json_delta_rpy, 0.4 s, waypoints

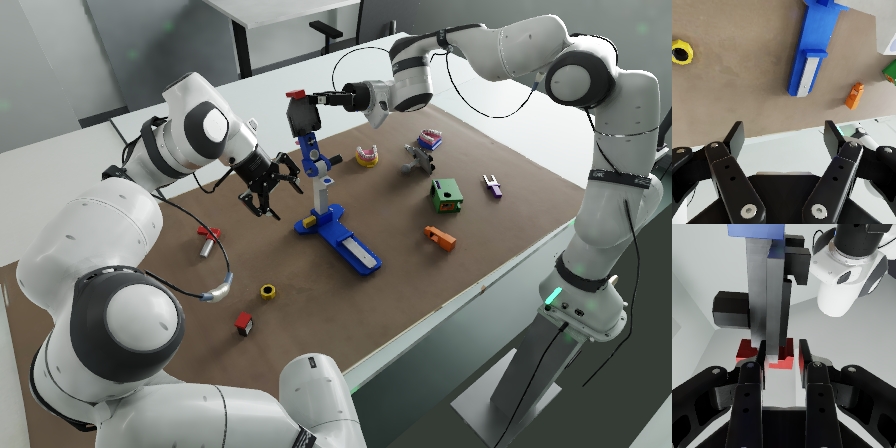R 631 7 362, 9 97 22, -94 1 35, 27. L 452 192 234, -32 -41 -85, 19 -91 36, 78. Camera -175 522 868, 57 -42 -70, -59 -81 0

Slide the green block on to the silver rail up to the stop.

{"right": {"position": {"x": -4.8, "y": -25.4, "z": -7.7}, "rotation": {"roll": 0.1, "pitch": 0.1, "yaw": 0.3}, "grip": 0.32}, "left": {"position": {"x": -0.5, "y": -0.1, "z": -0.6}, "rotation": {"roll": 0.5, "pitch": -0.6, "yaw": -0.3}}}
